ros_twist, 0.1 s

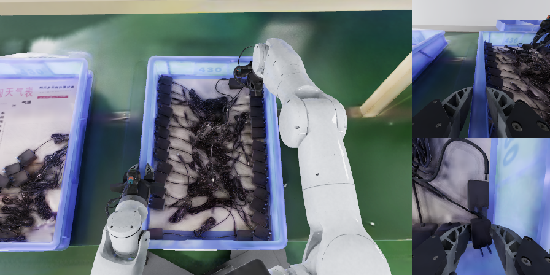R 605 -402 27, 31 -3 -95, 87 -39 30, 37. L 448 65 81, 75 -34 -56, -42 -91 -1, 22. Camera 100 14 1036, 34 -16 -93, -42 -91 0

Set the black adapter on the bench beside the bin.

right_twist: {linear: {x: 0.003, y: 0.018, z: 0.009}, angular: {x: 0.01, y: -0.02, z: 0.05}}
right_gripper: {position: 0.018}
left_twist: {linear: {x: 0.000, y: 0.000, z: 0.000}, angular: {x: 0.00, y: 0.00, z: 0.00}}
left_gripper: {position: 0.012}
